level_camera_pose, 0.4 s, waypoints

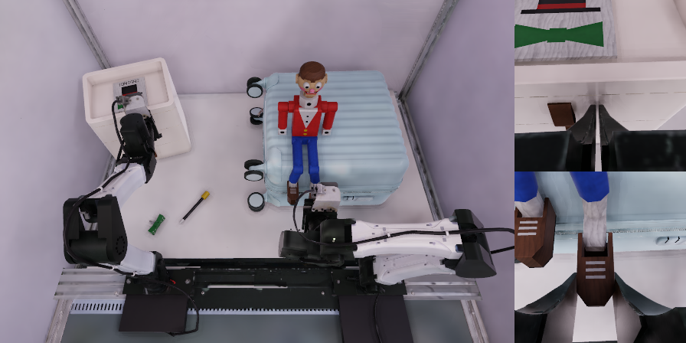R 128 786 355, 4 38 92, 100 -1 -4, 31. L -382 753 649, -27 20 94, 96 1 28, 0. Camera 971, -3 85 52, 100 4 0
R532696339504538592600499496031 L405688412473520594596501528000

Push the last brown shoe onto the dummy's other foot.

R532696340504538593600498497000 L405688412473521594596501528000
